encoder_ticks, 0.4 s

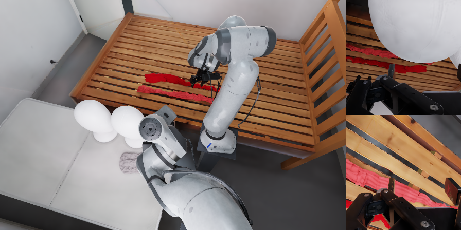R joints -25 -2 -43 -156 23 147 -32, 170 -640 291, 19 16 -97, 80 55 25, 72. L joints -41 -18 -16 -144 -30 153 41, 287 -165 523, 14 -49 -86, 96 28 -1, 87. Camera 117 213 1290, 13 -50 -86, -97 -26 0
1759,2027,1554,279,2305,3722,1684,72,1579,1845,1865,413,1703,3787,2514,87

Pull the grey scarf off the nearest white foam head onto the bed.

1828,2047,1614,327,2372,3534,1545,72,1574,1866,1863,401,1690,3823,2531,87
